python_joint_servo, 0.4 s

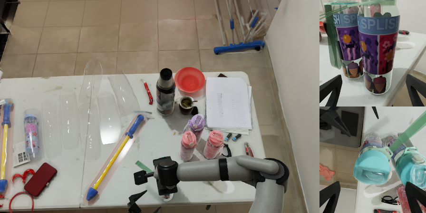R joints -75 26 -83 -123 28 74 -40, 301 23 266, 0 1 -100, 98 18 0, 85. L joints 19 62 -44 -104 10 -45 1, 259 78 91, 66 -75 -8, -75 -66 -1, 87. Camera 20 31 1354, 48 1 -88, 0 -100 -1
right.servo_j([-1.314, 0.446, -1.444, -2.139, 0.483, 1.292, -0.692])
right.gripper.move(0.085)
left.servo_j([0.338, 1.077, -0.764, -1.816, 0.171, -0.779, 0.017])
left.gripper.move(0.087)

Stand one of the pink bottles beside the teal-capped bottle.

right.servo_j([-1.312, 0.445, -1.444, -2.144, 0.485, 1.302, -0.681])
right.gripper.move(0.086)
left.servo_j([0.340, 1.080, -0.766, -1.817, 0.176, -0.788, 0.007])
left.gripper.move(0.088)
